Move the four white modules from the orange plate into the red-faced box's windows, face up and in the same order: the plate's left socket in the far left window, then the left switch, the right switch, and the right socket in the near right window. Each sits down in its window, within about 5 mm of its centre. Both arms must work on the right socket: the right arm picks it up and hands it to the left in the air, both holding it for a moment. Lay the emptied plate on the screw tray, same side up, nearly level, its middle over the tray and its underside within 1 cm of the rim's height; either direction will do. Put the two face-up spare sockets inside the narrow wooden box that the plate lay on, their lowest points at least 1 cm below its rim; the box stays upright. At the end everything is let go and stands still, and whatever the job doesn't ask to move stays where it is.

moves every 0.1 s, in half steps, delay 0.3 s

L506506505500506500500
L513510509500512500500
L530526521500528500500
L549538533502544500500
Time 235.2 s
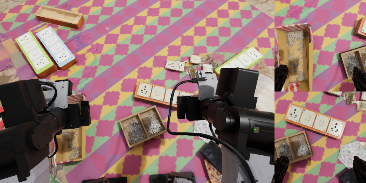C569 R545616288498591542600499506094 L447618279499590544600499505094

L572552547502564498500
L583554558504574496500
L588556565507582495500
L592558565509584495500
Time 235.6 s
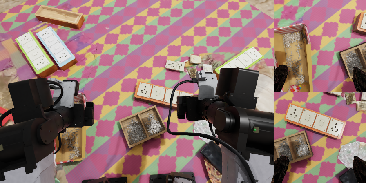C569 R545616288498591542600499506094 L450623281502590543600500494094

L594556563511586495500
L597556561511588495500
L597556559509588493500
L597558555509588493500
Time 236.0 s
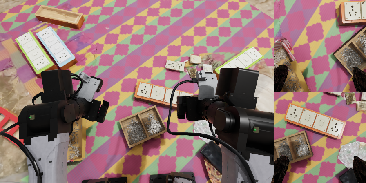C569 R545616288498591542600499506094 L463635292520591536589499454094

L597554553509588491500
L597546553511588491500
L597538557513588489500
L597536553511588489500
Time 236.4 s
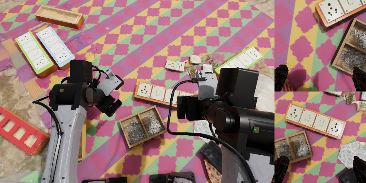C569 R545616288498591542600499506094 L477648302533591524563497423094

L596540549509588489500
L595544541505586488500
L588544524499582490500
L583542512495578491500
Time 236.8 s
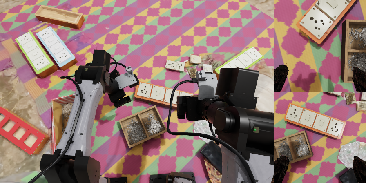C569 R545616288498591542600499506094 L490657314541590513527501404094

L568536498491566491500
L557534487489554491500
L544530476485536491500
L537528473485522493500
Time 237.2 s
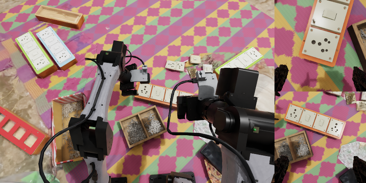C569 R545616288498591542600499506094 L503665325543590501490506401094

L531520473485514493500
L529514475485508493500
L524508478487506491500
L520506478487506491500
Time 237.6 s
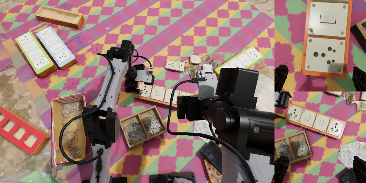C569 R545616288498591542600499506094 L507670326543590495478506403094

L518502478487504491500
L518502478487504493500
L518502478487504493500
L518502478487504493500
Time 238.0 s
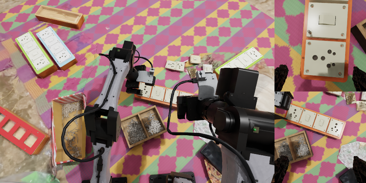C569 R545616288498591542600499506094 L508671326543590494476505403094

L516502477489504493500
L510500481490504495500
L505498486494502497500
L501500492
hold
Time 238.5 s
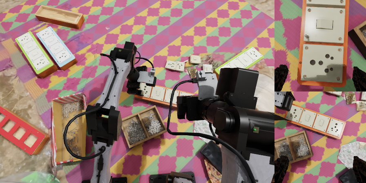C569 R545616288498591542600499506094 L510672324545589491475502403094

hold
hold
hold
L498506502
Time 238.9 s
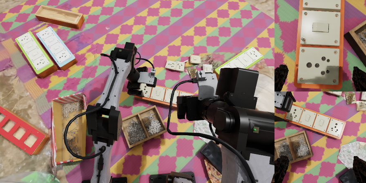C569 R545616288498591542600499506094 L510672323546588488475500403094

L498512502
L496522502
L496532502
L496530504
L497520510
L499510514506502499500
L497508512506502499500
L497508510
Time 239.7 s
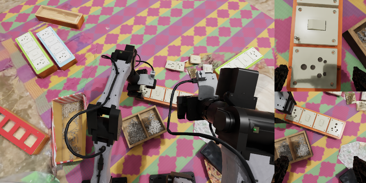C569 R545616288498591542600499506094 L510675321546588486474498403094

L497508510
L497508510
L497508508
L497514506
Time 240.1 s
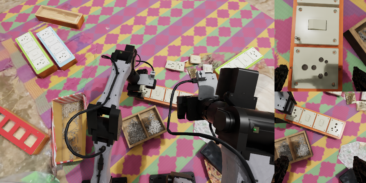C569 R545616288498591542600499506094 L510675322546588487473499404094

L498520504
L498522502
L498522502
L498514504
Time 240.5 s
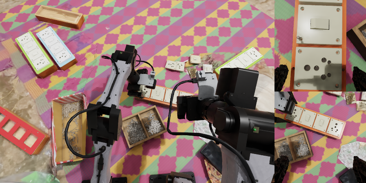C569 R545616288498591542600499506094 L511677323546588488473501404094

L498506504
hold
hold
hold
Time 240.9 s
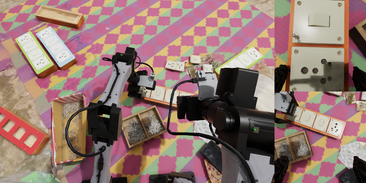C569 R545616288498591542600499506094 L511679323546588487473500404094

hold
L500502500500498502468
L500502500500498502468
L498502498500498502483
L496500498498498502490
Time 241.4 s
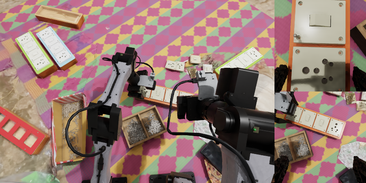C569 R545616288498591542600499506094 L511679323546588488473501404087

L498500498498498502490
L498500498498498502490
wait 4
L498496498
L498494498
L496482496
L496472496
L496442496
L496412496
L459396492502482500490
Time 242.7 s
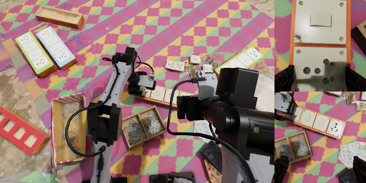C569 R545616288498591542600499506094 L511680323546588488473501404072

L420402476500462500490
L377412460496442502490
L356392476508430501490
L354384494520424502490
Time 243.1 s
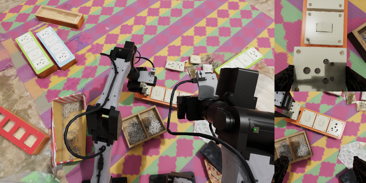C569 R545616288498591542600499506094 L507672321546588488479497402072

L358394497522424502490
L360418493518426504490
L356432490516426505490
L352446488515426507490
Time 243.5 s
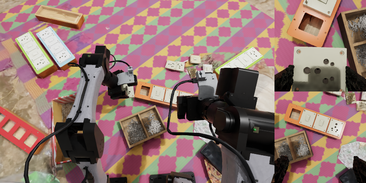C569 R545616288498591542600499506094 L485661315547588500514493401073

L349454486515424507490
L345458485517424510490
L343460487517426510490
L340460489517426512490
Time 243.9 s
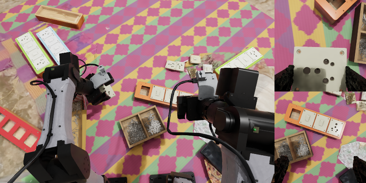C569 R545616288498591542600499506094 L458656309541589520556493417073

L339460487517426514490
L339460485517426516490
L337456482515426515490
L335454482514424517490
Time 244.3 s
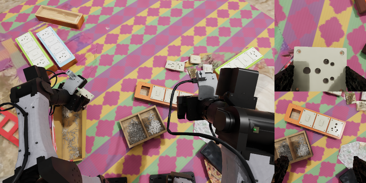C569 R545616288498591542600499506094 L433656303529590533584492447073

L331454482514424517490
L327454486514424519490
L318452489512424521490
L312458490510422521490
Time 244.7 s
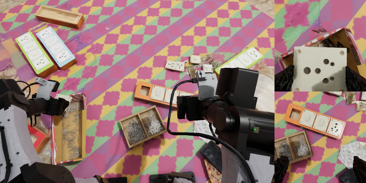C569 R545616288498591542600499506094 L409657296513591540598493484073

L310464486508422519490
L311464480508420519490
L309462478508420521490
L311466476506420521490
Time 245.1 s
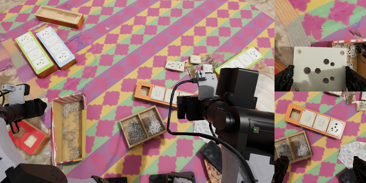C569 R545616288498591542600499506094 L385656290495591541597495523073

L312474474506418521490
L324486471504422520490
L340498467502424518490
L370500470500436516490
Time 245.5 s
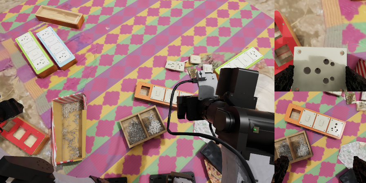C569 R545616288498591542600499506094 L360657285478591535581497558073

L396500474500446516490
L428500479500464516490
L445500483500478516490
L455492490502488518490
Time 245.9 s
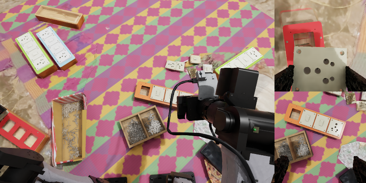C569 R545616288498591542600499506094 L344663282468591526561499579073

L457492492502492518490
L460488494502494518490
L458476496502494520490
L458472496504494520490
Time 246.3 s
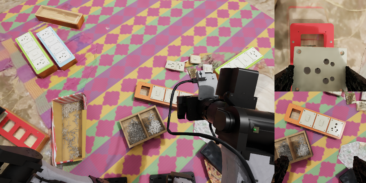C569 R545616288498591542600499506094 L341667280467592522553499585073

L458470496502496520490
L460470496502496520490
L460468496502496520490
L464470497502496518490
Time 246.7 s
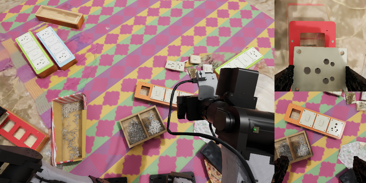C569 R545616288498591542600499506094 L341669280467592522553499585073

L474474500503498514490
L484478502501500510490
L492482503501502506490
L496484504
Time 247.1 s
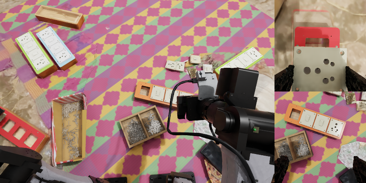C569 R545616288498591542600499506094 L338668279462590521551501586073

L498484504
L498486504
L500490502
L502494502
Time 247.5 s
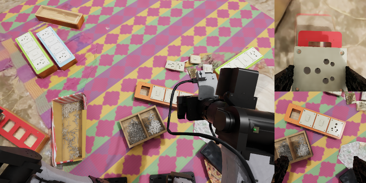C569 R545616288498591542600499506094 L336667279460589521550502586073

L504498500
L504498500
L504500500
L504500500
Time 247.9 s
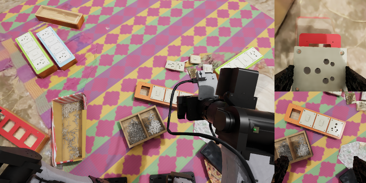C569 R545616288498591542600499506094 L336665279459589522551502586073

L504500500
L504500500
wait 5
L496500502
L488502503
L475508508
L467526511
L477562506497500492490
L492584497493498487490
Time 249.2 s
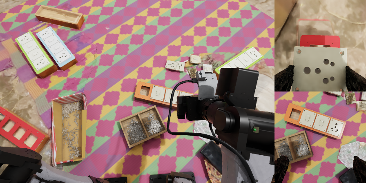C569 R545616288498591542600499506094 L334660280456587523551503586073

L503578494493500487490
L502568496495500489490
L498558498497500492490
L494548499
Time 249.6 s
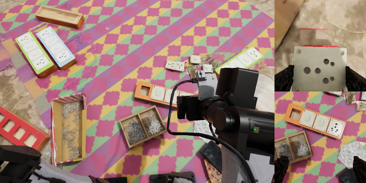C569 R545616288498591542600499506094 L331662281455586523551503586073

L492544501
L494544501
L494544501
L494544501
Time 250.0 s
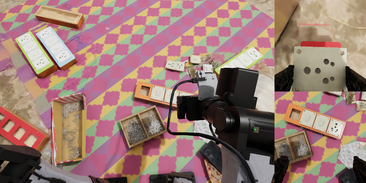C569 R545616288498591542600499506094 L332664281457588522551503586073

L498538500
L500524500
L502506502
L500492504
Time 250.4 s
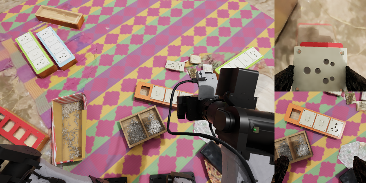C569 R545616288498591542600499506094 L331668281458588522550503586073

L500492504
L500492502
L500492502
L500492502
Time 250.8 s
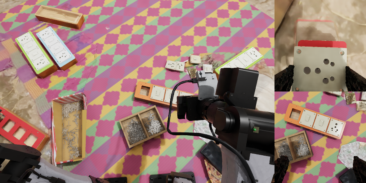C569 R545616288498591542600499506094 L331671281460589521551502586073

L500492502
L500492500
L500494500
L500494500
L500494500
L500494500
L500494500
L500494500
L500494500
L500494500
L500494500
L500494500
L500494500
L500500502
L500506502
L500510502
L500510502
L502510500
L504510500
L504510500
L504504500
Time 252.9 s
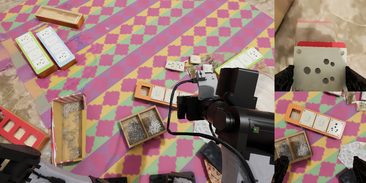C569 R545616288498591542600499506094 L331671281459589522551502586073

hold
L500500502
L500504500
L500504500
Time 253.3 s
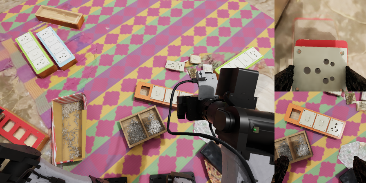C569 R545616288498591542600499506094 L331673281460589521551502586073

L500500502
L498498502
L498496502
L498494502
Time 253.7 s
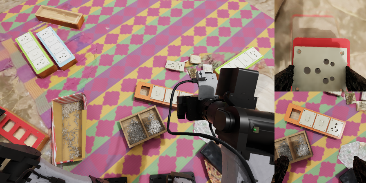C569 R545616288498591542600499506094 L331676281461590521551502586073

L498492502
L498492502
L500500500500500500490
hold
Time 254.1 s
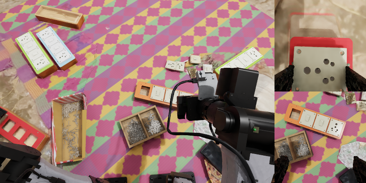C569 R545616288498591542600499506094 L331678281461589521551502586073

hold
hold
L500498500500500500519
L500500500500500500519
L500498500500500500514
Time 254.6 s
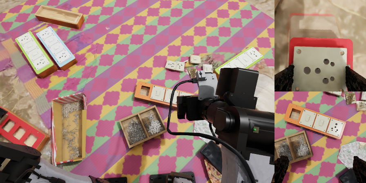C569 R545616288498591542600499506094 L331678281460589521551502586073

hold
hold
hold
hold
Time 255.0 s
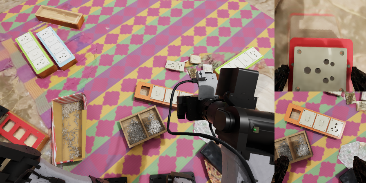C569 R545616288498591542600499506094 L331678281460589521551502586091

hold
L500486500
L500472500
L512438501500504500500
L528416503498510498500
L578412507496532496500
L621408516494554495500
L661424523494570495500
L677440539496580498500
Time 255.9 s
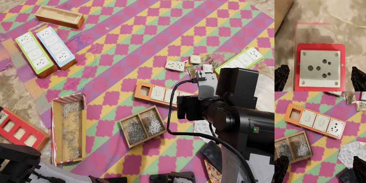C569 R545616288498591542600499506094 L331668281458588524554503584091

L685474546496584498500
L680500547496584498500
L677510545498582498500
L673508543500582500500
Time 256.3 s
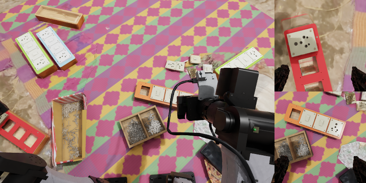C569 R545616288498591542600499506094 L352655283468589532576504565091

L673500543502582502500
L675498541504582502500
L677498539504582502500
L680504533502580500500
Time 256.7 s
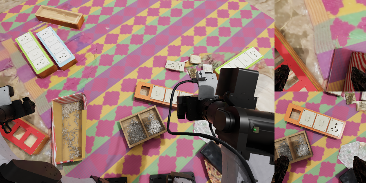C569 R545616288498591542600499506094 L379656290485591539595503530091

L680508529498580498500
L683510523496580496500
L685514516495578493500
L688516508491578493500
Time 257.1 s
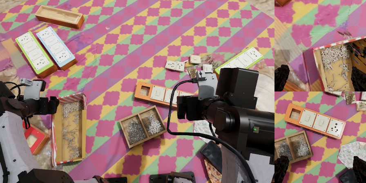C569 R545616288498591542600499506094 L408654299501589545599507485091

L686516504489576493500
L685514501489576493500
L683512499489574493500
L679510503488574495500
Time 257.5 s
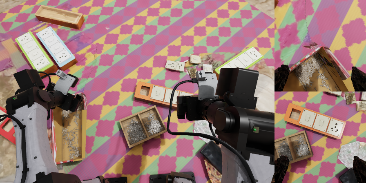C569 R545616288498591542600499506094 L436654307517590541584508447091

L674512509488574495500
L672524510486574495500
L668540504482574496500
L669548500480574498500
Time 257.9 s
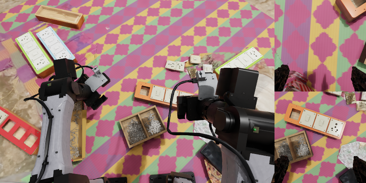C569 R545616288498591542600499506094 L461652311529590533561510421091

L667554500480574498500
L663560497480574498500
L649562492480570500500
L638562485478566502500
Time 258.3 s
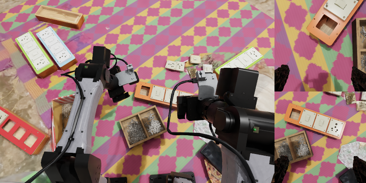C569 R545616288498591542600499506094 L493654318539591518521510403091

L611560478478556502500
L587560470476546502500
L556564463474530504500
L536564461476518504500
